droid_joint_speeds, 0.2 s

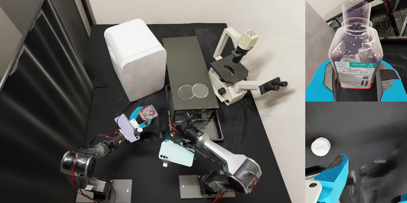R joints 41 78 -55 8 67 12, 172 -88 80, -1 16 -99, 34 93 15, 64. L joints -10 91 -17 35 -55 158, 373 39 114, 70 -64 -30, -68 -50 -54, 79. Camera -93 9 1052, 51 -1 -86, -4 -100 -1

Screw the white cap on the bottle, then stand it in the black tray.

[0.13, 0.04, 0.02, -0.12, 0.00, 0.02, 0.54, 0.00, 0.00, 0.00, 0.00, 0.00, 0.00, 0.72]
